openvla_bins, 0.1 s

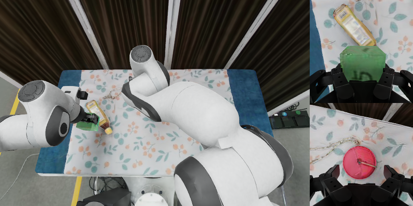R -56 -108 875, -3 17 98, 98 -19 6, 85. L -296 80 736, 6 34 94, 99 5 -9, 59. Camera 864, -3 -39 -92

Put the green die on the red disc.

127 127 130 128 128 127 255 127 129 128 127 127 127 56
